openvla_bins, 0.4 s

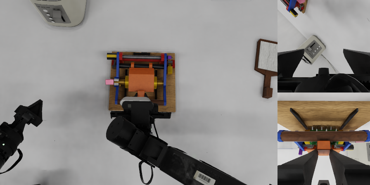R 7 13 689, 2 -68 73, -100 -2 0, 22. L -284 51 588, 16 -59 79, -69 50 52, 87. Camera 759, 0 -24 -97

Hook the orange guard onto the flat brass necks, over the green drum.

128 128 129 126 128 128 52 128 128 128 128 128 128 255
